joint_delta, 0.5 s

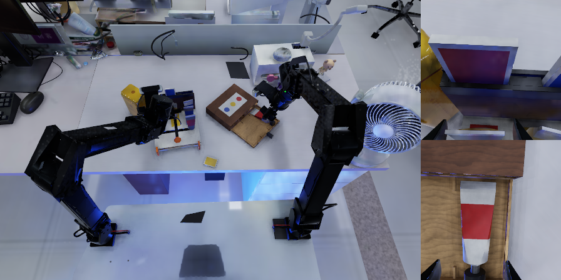R joints 0 109 83 -49 -12 -42, 411 -264 63, 20 19 -96, 70 -71 1, 49. L joints -32 97 55 2 -35 -26, 417 154 97, 80 14 -59, 18 -98 0, 49. Camera -121 -16 832, 48 -2 -88, -3 -100 1

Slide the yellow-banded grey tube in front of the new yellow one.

R500500500500500500501 L501500500501499499476
